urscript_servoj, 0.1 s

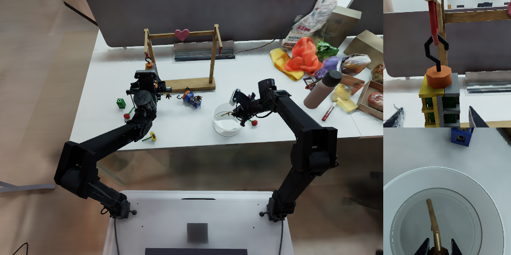R joints 4 102 77 -40 -35 -53, 403 -168 105, 26 59 -76, 91 -41 -1, 17. L joints -24 90 52 41 -28 3, 471 194 267, 100 9 0, 9 -100 -2, 54. Camera -95 13 865, 48 2 -87, 1 -100 -1
servoj([0.0669, 1.7857, 1.3394, -0.6956, -0.6084, -0.9169]) # right
rq_move(205) # right
servoj([-0.4117, 1.5691, 0.9053, 0.7089, -0.4974, 0.0483]) # left
rq_move(99) # left

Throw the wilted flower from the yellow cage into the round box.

servoj([0.0663, 1.7929, 1.3427, -0.7042, -0.6117, -0.9193]) # right
rq_move(255) # right
rq_move(97) # left
